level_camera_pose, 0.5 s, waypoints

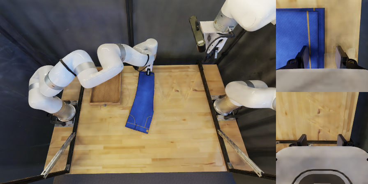R 328 523 454, 0 100 0, -4 0 100, 65. L 77 870 599, 0 100 0, 13 0 99, 49. Camera 890, -1 90 43, 100 1 0
R582631364500600500496500600065 L519718400500600500513500599049

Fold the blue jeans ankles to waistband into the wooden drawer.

R582631364500600500496500600066 L520718400500600500513500599048
